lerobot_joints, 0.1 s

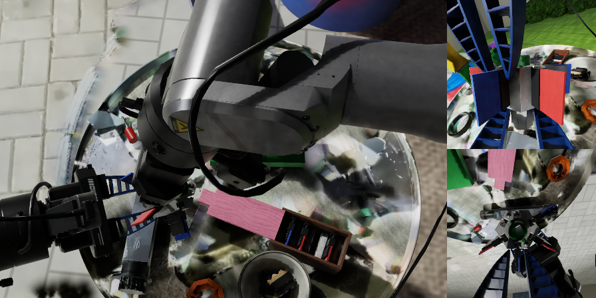R joints -111 -31 79 -85 74 -66 -93, 351 136 197, 2 29 -96, -99 15 2, 21. L joints -25 83 -57 -107 8 -34 61, 347 137 122, 35 -90 -26, -92 -29 -26, 30. Camera 126 34 797, 41 1 -91, 3 -100 0
{"right_j1.pos": -111.4, "right_j2.pos": -30.6, "right_j3.pos": 79.0, "right_j4.pos": -84.7, "right_j5.pos": 73.6, "right_j6.pos": -65.8, "right_j7.pos": -92.6, "right_grip.pos": 21, "left_j1.pos": -24.8, "left_j2.pos": 83.4, "left_j3.pos": -56.7, "left_j4.pos": -107.4, "left_j5.pos": 7.8, "left_j6.pos": -33.7, "left_j7.pos": 61.2, "left_grip.pos": 29}

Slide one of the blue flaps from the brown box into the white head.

{"right_j1.pos": -113.3, "right_j2.pos": -38.2, "right_j3.pos": 78.5, "right_j4.pos": -97.7, "right_j5.pos": 77.1, "right_j6.pos": -62.7, "right_j7.pos": -84.9, "right_grip.pos": 22, "left_j1.pos": -24.8, "left_j2.pos": 83.4, "left_j3.pos": -56.8, "left_j4.pos": -107.2, "left_j5.pos": 7.7, "left_j6.pos": -33.6, "left_j7.pos": 61.2, "left_grip.pos": 0}
